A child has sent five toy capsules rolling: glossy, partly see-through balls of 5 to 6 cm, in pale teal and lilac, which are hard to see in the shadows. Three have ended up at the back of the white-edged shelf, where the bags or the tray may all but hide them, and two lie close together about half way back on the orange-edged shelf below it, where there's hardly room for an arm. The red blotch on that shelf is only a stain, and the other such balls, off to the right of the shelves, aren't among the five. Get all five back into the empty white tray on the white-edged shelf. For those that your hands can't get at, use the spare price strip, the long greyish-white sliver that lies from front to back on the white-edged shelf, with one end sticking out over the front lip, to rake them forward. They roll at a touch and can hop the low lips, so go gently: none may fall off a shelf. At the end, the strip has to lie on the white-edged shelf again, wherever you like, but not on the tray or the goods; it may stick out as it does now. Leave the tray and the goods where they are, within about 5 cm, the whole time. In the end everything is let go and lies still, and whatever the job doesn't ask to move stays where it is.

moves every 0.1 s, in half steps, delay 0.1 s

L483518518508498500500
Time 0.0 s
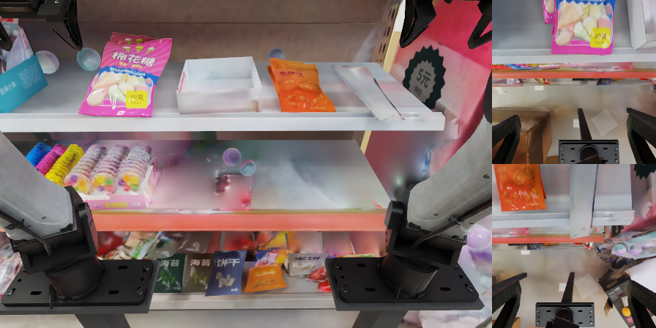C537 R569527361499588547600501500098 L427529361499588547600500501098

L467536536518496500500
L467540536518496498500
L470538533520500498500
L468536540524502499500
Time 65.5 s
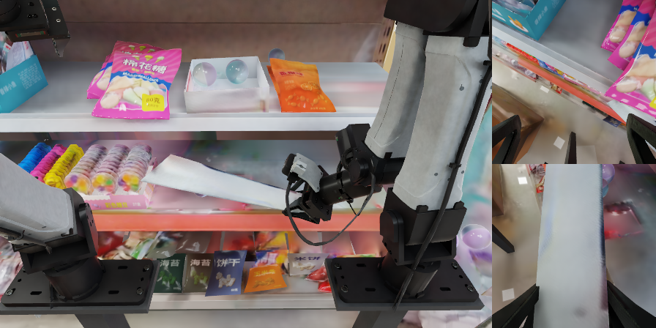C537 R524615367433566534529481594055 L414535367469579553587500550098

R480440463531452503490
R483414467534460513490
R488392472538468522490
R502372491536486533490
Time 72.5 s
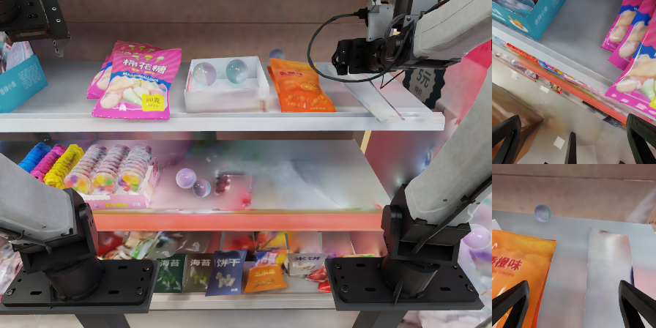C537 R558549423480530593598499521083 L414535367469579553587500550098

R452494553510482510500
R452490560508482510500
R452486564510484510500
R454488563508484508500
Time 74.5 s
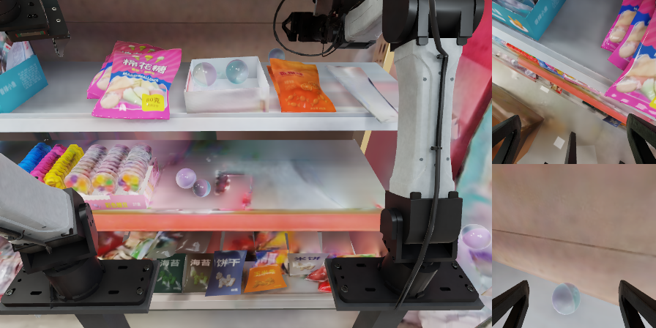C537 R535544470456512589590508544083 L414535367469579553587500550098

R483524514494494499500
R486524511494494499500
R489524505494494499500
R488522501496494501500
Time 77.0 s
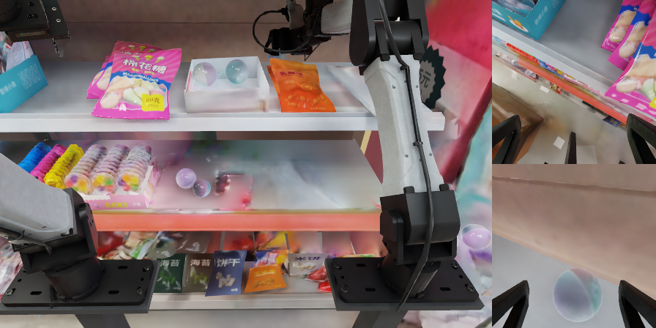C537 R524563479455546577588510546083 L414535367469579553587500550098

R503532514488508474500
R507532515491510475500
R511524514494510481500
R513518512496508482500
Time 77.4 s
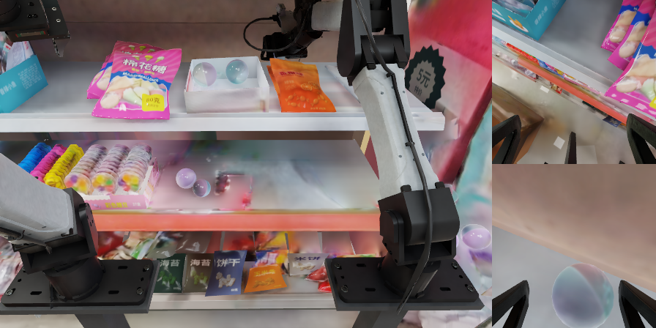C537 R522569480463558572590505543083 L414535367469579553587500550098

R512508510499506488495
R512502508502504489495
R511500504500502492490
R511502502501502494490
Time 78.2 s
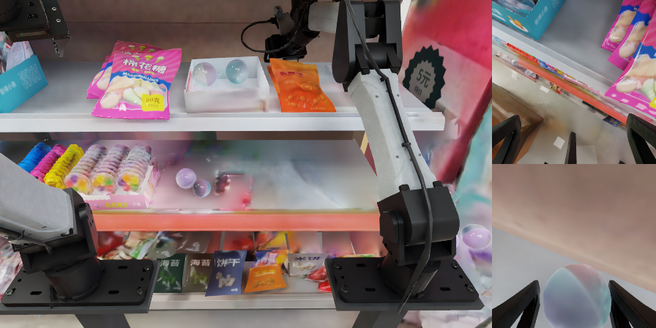C537 R523570481467560572591501541060 L414535367469579553587500550098

R504502501500500498490
R502502500500500498490
R500502500500500500490
R500502500500500500495
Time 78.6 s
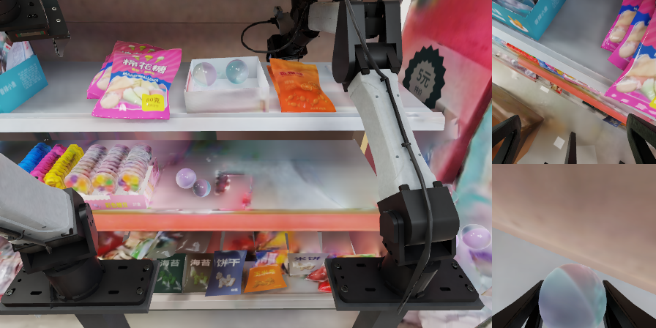C537 R524570481467560573591500541052 L414535367469579553587500550098

R500502500498500500495
R496476493505494505495
R493450487511488512505
R492440483516482519500
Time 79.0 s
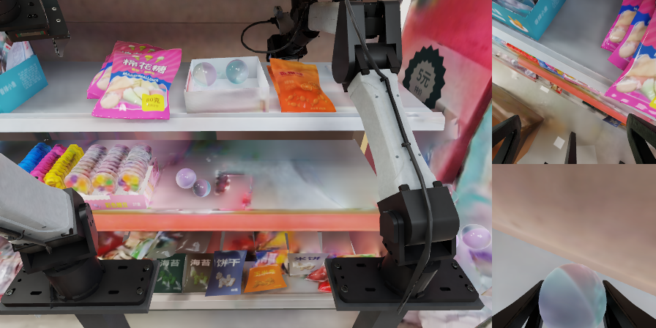C537 R523570482466558574591499542052 L414535367469579553587500550098

R493424475518476525500
R491414477522474528500
R496402480525474529500
R496400480525478529500
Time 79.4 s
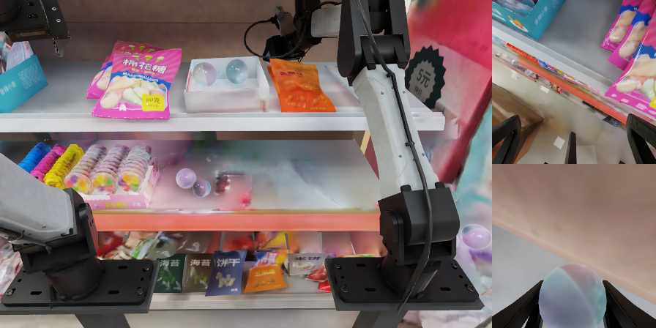C537 R520568481454549574586504551052 L414535367469579553587500550098

R493404477522480528500
R493408475520484526500
R494410475520488524500
R498408474520492524500
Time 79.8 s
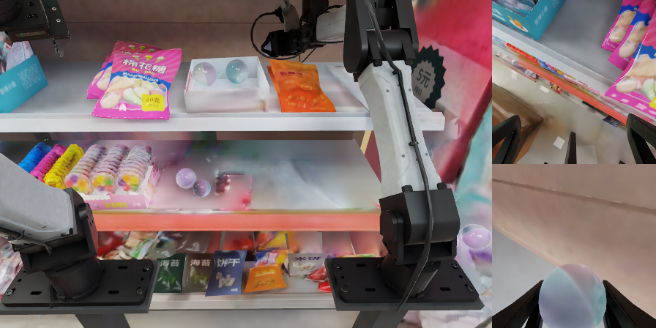C537 R518561481442532575580506559052 L414535367469579553587500550098

R500408473520494524500
R495408468519498522500
R492410465517502521500
R488414454516506519500
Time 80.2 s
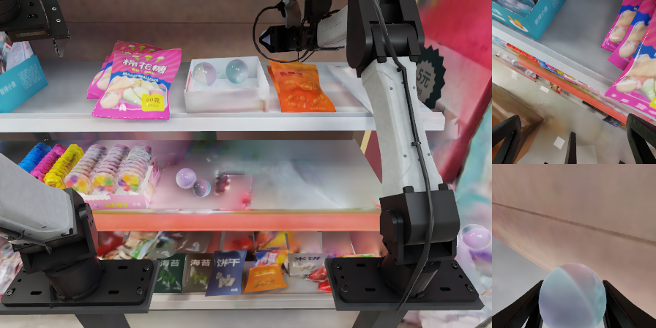C537 R517555480440519577579507560052 L414535367469579553587500550098

R485414448516512517500
R474418436516516515500
R470422429517522513500
R469430423514528507500
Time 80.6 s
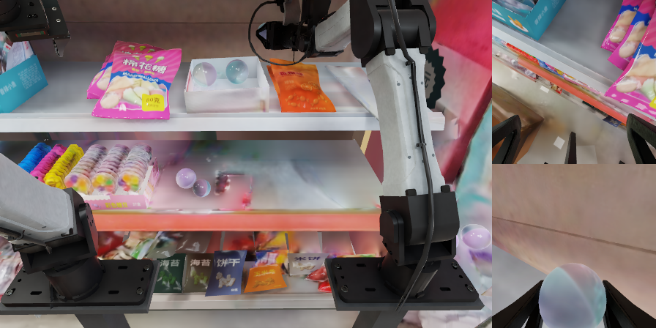C537 R512548472443508582582507557052 L414535367469579553587500550098

R470440420509532504500
R479442433507530503500
R480452435502532500500
R482462434499534496500
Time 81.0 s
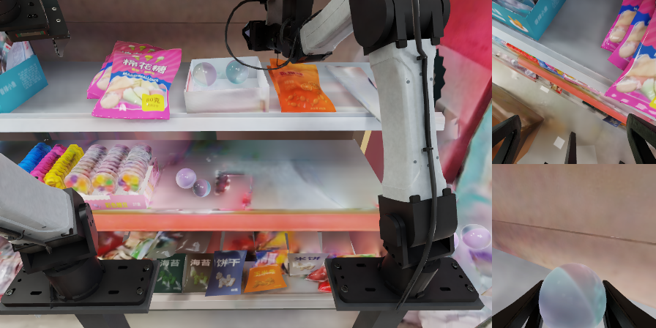C537 R504546462451507587587506548052 L414535367469579553587500550098

R479470433497532497500
R478476429495530495500
R484482428493532495500
R489484431493532495500
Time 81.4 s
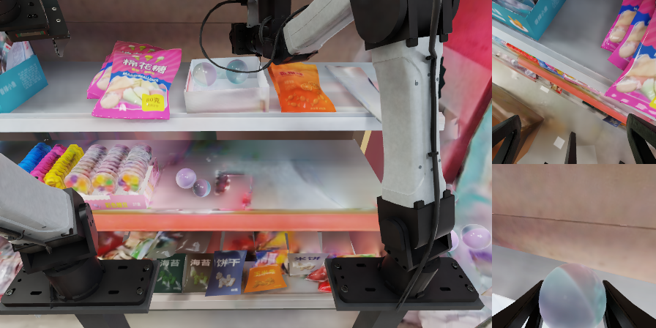C537 R496547452462514592593504537052 L414535367469579553587500550098

R491488428491530496500
R496494425489532498500
R502496426490532500500
R509498428484532501500
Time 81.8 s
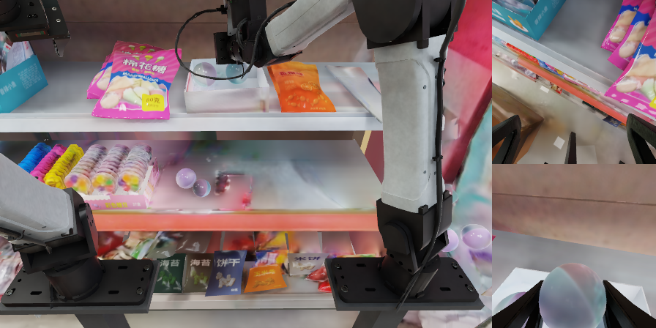C537 R489552441474525593596499527052 L414535367469579553587500550098

R516502433480534502500
R525500454478532503500
R525494474481528506500
R526484496484522510500
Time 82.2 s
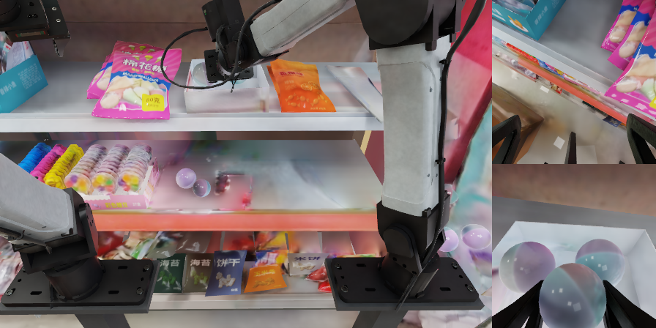C537 R489562430489544589599494516052 L414535367469579553587500550098

R518480508486518513500
R515490511488514511500
R509500512490512510500
R509508512490510508500
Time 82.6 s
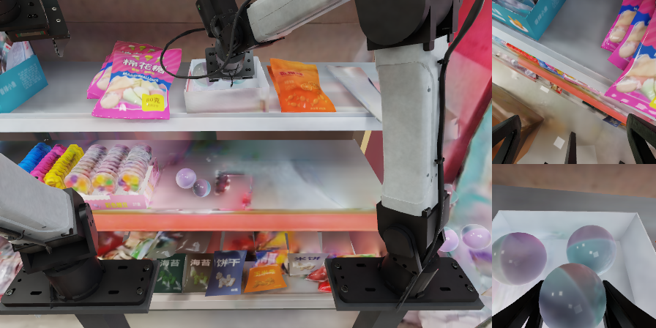C537 R490563429495553585599495509052 L414535367469579553587500550098

R509508512490510508500
R509502514492508510500
R509500514494508510500
R509498514493508508500
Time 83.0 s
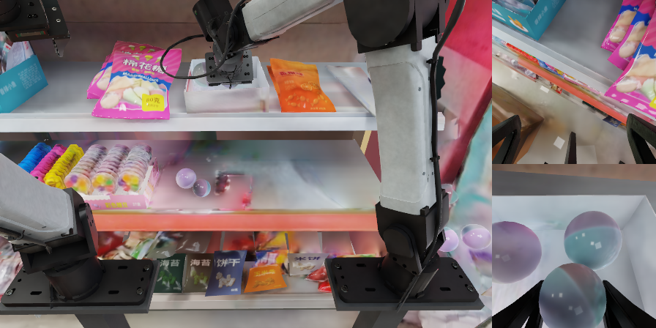C537 R491567429497559581600495507052 L414535367469579553587500550098

R505496511495506507514
R502492508500504508511
R504488507502504508505
R504488507502504508500
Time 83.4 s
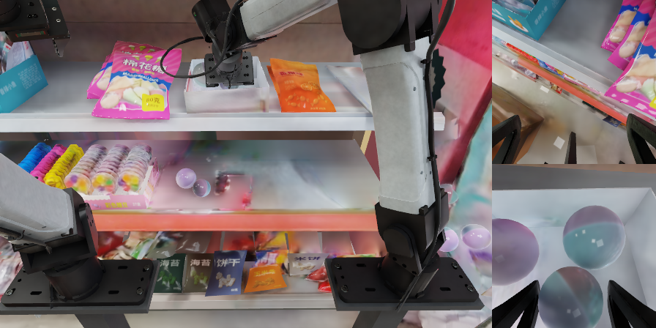C537 R491568429498561579600495506063 L414535367469579553587500550098

R504488507502502508500
R504488507501502506500
R506488507501502506500
R506488507501502506500
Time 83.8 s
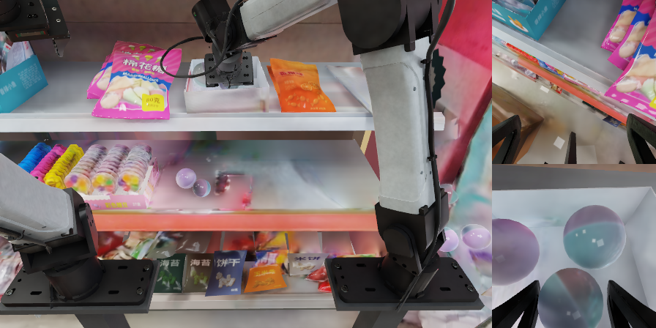C537 R490569429498562579600496506062 L414535367469579553587500550098

R506488507501504506500
R503488505501502506500
R503490503
R502494500
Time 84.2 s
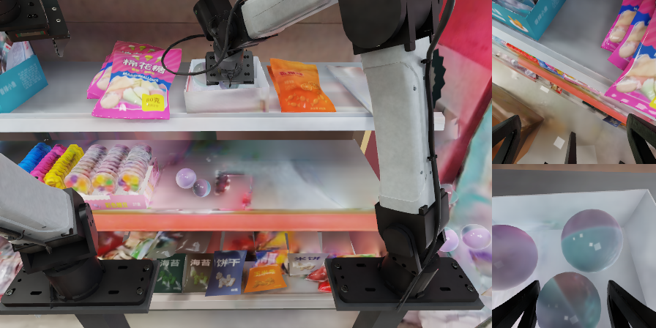C537 R491568430498561579600498505062 L414535367469579553587500550098

R502494500
R500494498
R500494500
R500492500
R500494500
R500494500
R500494500
R500494500
R500494500
R499466496515500501500
R498436490527500502500
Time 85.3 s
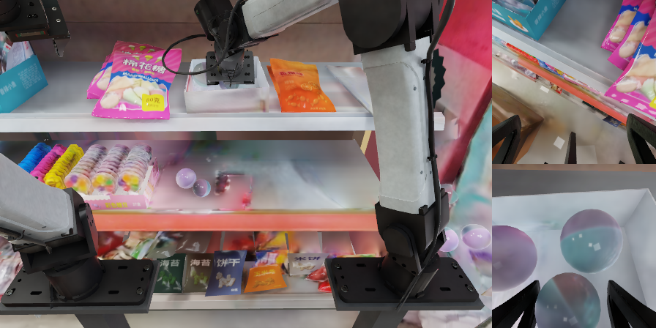C537 R491567431497561579600499505062 L414535367469579553587500550098

R499428478534500499500
R504444464535500490500
R498470445530500485522
R500486433525502484522
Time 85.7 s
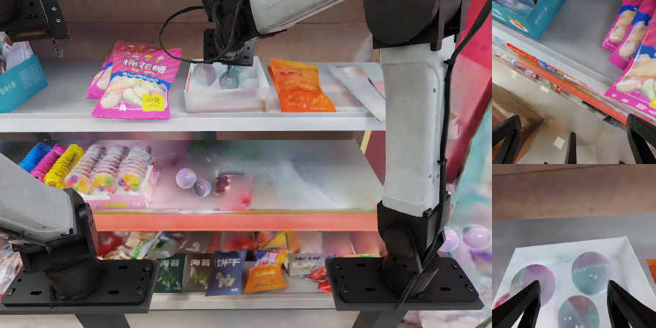C537 R489552431493541591600507505068 L414535367469579553587500550098

R501492420519502484511
R501488412513502485500
R503490420509502486500
R501498418505500487500
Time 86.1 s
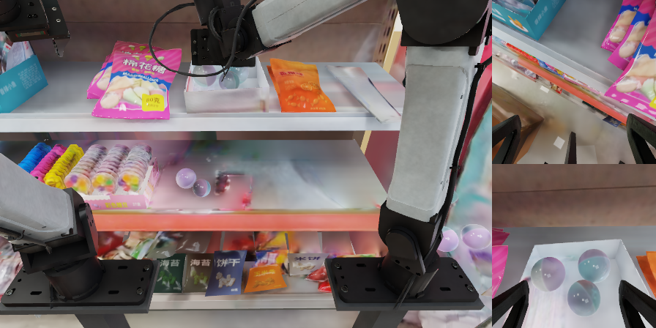C537 R487546419492529595600504507084 L414535367469579553587500550098

R500512414501498485500
R494522407497496484500
R491528404495496485500
R492534406495496485500
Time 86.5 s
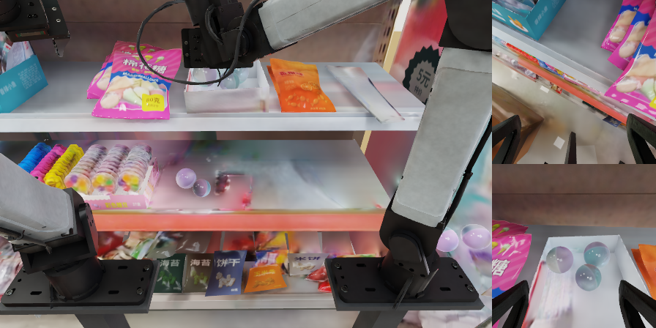C537 R485543406489527596599500511084 L414535367469579553587500550098

R492538408495496487500
R493550413493494487500
R492562418492494490500
R494566426492494490500
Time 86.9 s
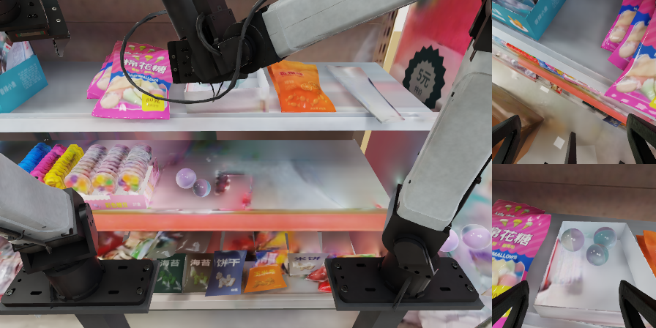C537 R481546390484531594598497518084 L414535367469579553587500550098

R492582436490494490500
R492592446489494488500
R490602453487494488500
R492592463489496488500
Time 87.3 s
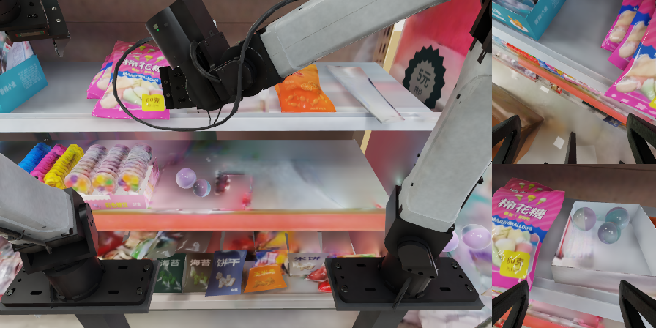C537 R478554382479535591597497523084 L414535367469579553587500550098

R491604467487494486500
R491614467487492486500
R488628464484490485500
R493610469486492485500
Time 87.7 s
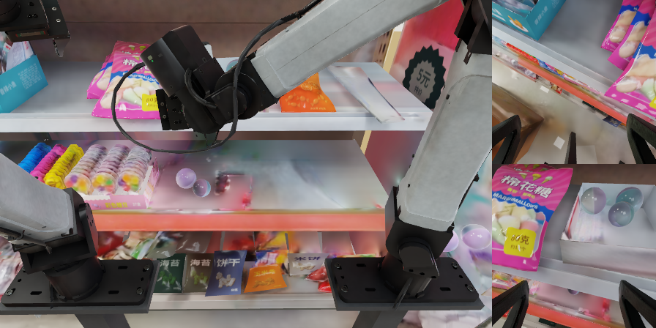C537 R476563379477538590597497526084 L414535367469579553587500550098

R494610473486492485500
R495612477485492487500
R496630474482490483500
R501640477482492481500
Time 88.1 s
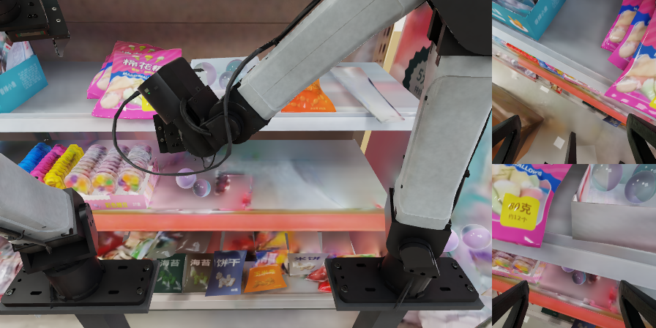C537 R473576377475544586596497529084 L414535367469579553587500550098

R502638483482492483500
R508636488482494483500
R513636493484494483500
R518634500484494483500
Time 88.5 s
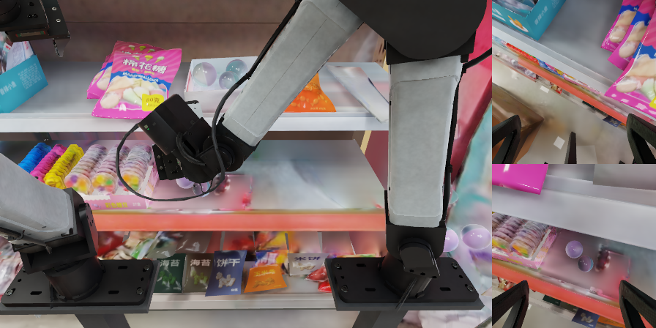C537 R470589376473549583595498532084 L414535367469579553587500550098

R524634505484496481500
R525632513486496483500
R523626520486494485500
R522618524486494485500
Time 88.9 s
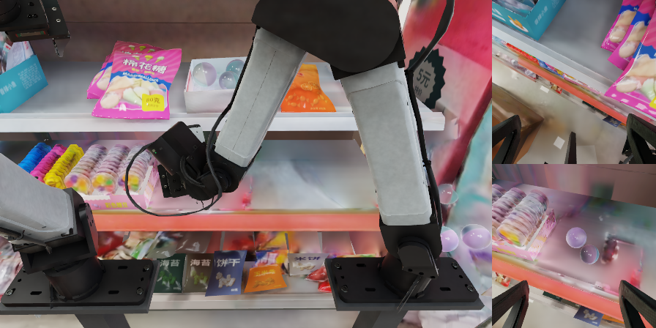C537 R469606381472553580594500533084 L414535367469579553587500550098

R519610533488494484500
R511598541491492488500
R511590543492492490500
R514574526491492488500
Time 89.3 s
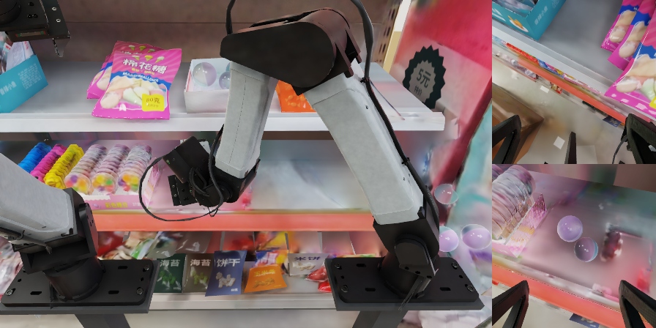C537 R471619389473557578594500533084 L414535367469579553587500550098

R512566518493490487500
R506558517496490491500
R508560519496492491500
R515560513493494487500
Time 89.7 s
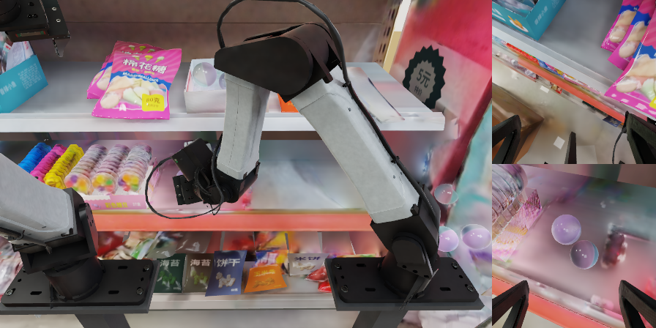C537 R471624394471557577594500535084 L414535367469579553587500550098

R514554509494494489500
R511548506496494491500
R511548504496494491500
R515550501495496489500
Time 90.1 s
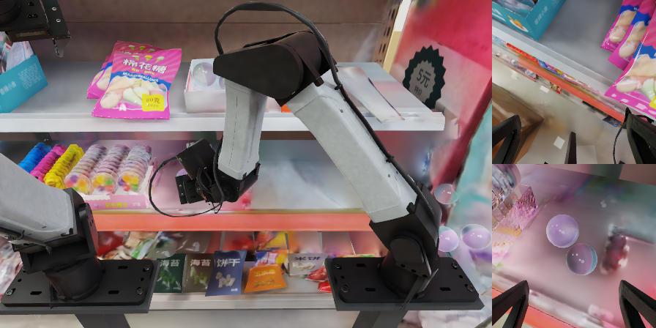C537 R471626398470558576593500537084 L414535367469579553587500550098

R515548501495496489500
R515546501496496491500
R514542497496496491500
R515540493496496491500
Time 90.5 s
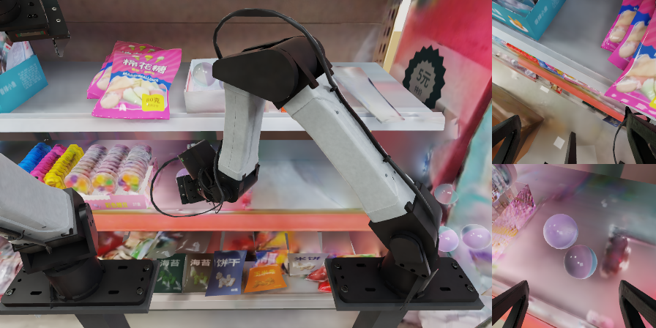C537 R471628400470558576593500537084 L414535367469579553587500550098

R514538489496496491500
R514538489496498491500
R516538488494498491500
R516538488494498491500
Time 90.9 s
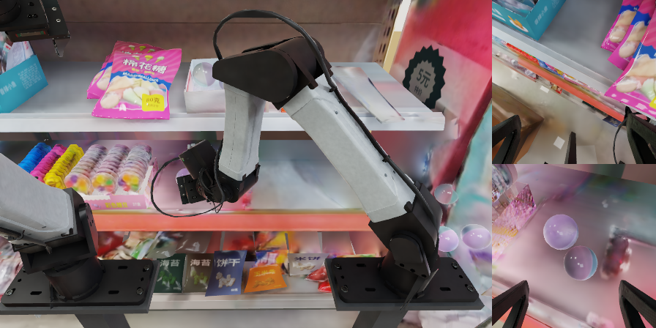C537 R471629399470558575593500538084 L414535367469579553587500550098

R514532491496498491500
R509520494497498495500
R505510497
R503504497
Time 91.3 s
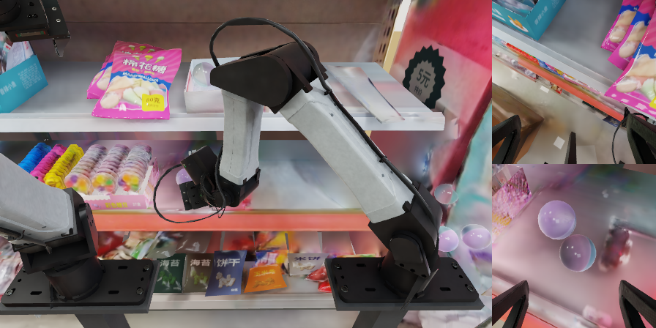C537 R472633399471560574592497539084 L414535367469579553587500550098

R503502497
R503502497
R503502497
R503502497
R503502497
R503502497
R503502497
R503502497
R503502497
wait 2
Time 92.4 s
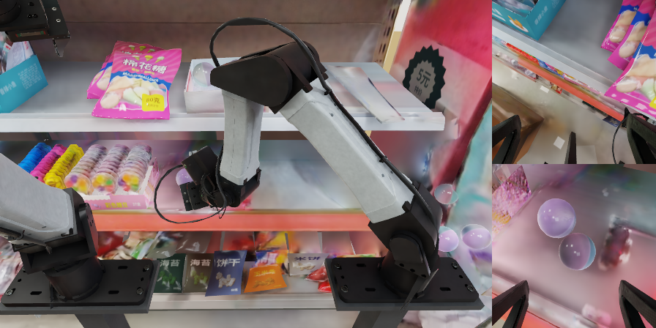C537 R473633398471561574592497539084 L414535367469579553587500550098

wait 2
R497508513
R491516524502500502500
R488526539
R478526550505498505500
R473520555508498507500
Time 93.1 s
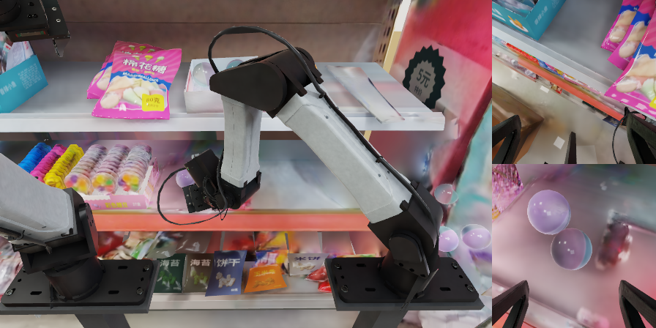C537 R474638402472561574592497538084 L414535367469579553587500550098

R473518555507496505500
R472518549505496505500
R471516547505496505500
R472510539505496505500
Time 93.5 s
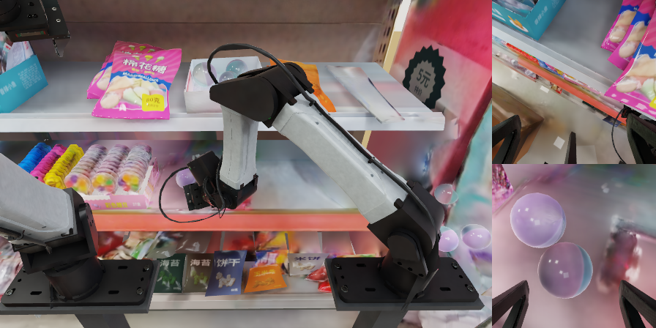C537 R472643409471560575592498538084 L414535367469579553587500550098

R474506530505496503500
R478500521503496503495
R481496516503498503495
R486494511502498502490
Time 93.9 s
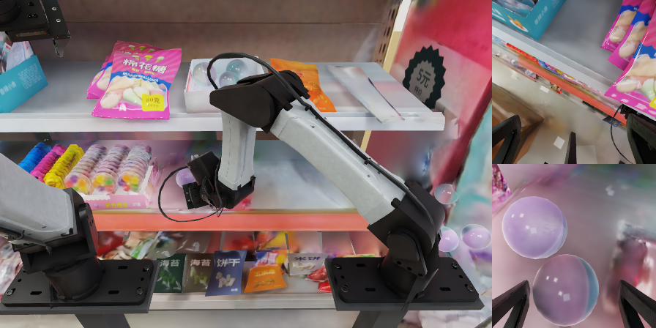C537 R470644412469559575592498539081 L414535367469579553587500550098

R488496511502498502490
R488496511502498502490
R488496511502498502490
R490496508502500502490
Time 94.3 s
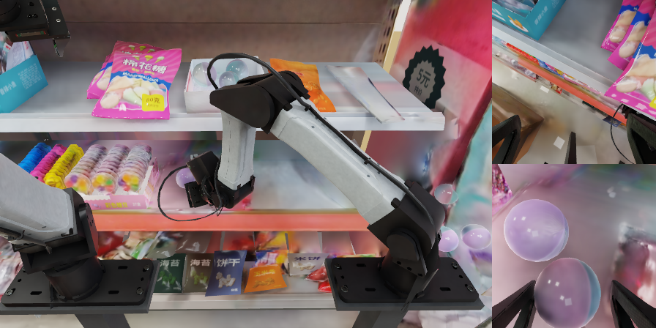C537 R469644412468558575592498540066 L414535367469579553587500550098

R495498505500500500490
R498500500500500500490
R500500500500500500490
R500500500500500500490
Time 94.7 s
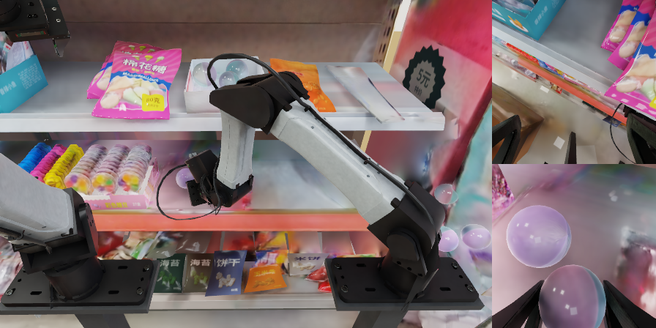C537 R468644413468558575592499540052 L414535367469579553587500550098

R500500500500500500490
R500500500500500500495
R500500500500500500495
R495480485502500502495
